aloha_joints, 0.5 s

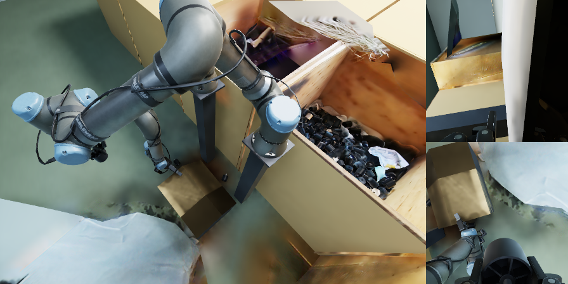R joints 67 -130 -78 -67 90 -100, -590 162 962, 6 -6 -100, -97 23 -7, 47. L joints 88 -217 -45 -94 162 -77, -320 123 343, 25 -97 -4, 16 8 -98, 24. Camera -449 -400 1674, 31 38 -87, 78 -63 0
[1.528, -3.793, -0.783, -1.643, 2.825, -1.337, 0.28, 1.168, -2.271, -1.361, -1.172, 1.573, -1.743, 0.54]

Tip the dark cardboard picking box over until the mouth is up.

[1.599, -3.671, -1.064, -1.202, 2.875, -1.051, 0.28, 1.168, -2.271, -1.361, -1.172, 1.573, -1.743, 0.08]
